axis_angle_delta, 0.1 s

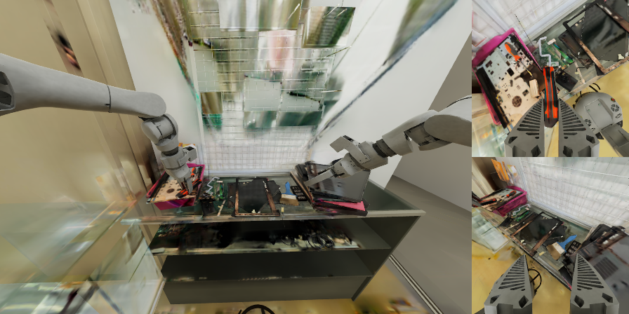R 554 -318 231, 50 40 -77, 61 -79 -1, 119. L 569 272 170, 30 3 -95, -50 -84 -19, 33. Base. Camera 52 26 572, 91 1 -41, 0 -100 -2

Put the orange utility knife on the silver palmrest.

right position: 0.0 0.0 0.0; rotation: -0.21 -0.89 0.41 0.1; gripper: 11.9
left position: 2.6 4.0 0.7; rotation: -0.02 -0.06 1.00 10.8; gripper: 0.0
base: 0.0 0.0 0.0
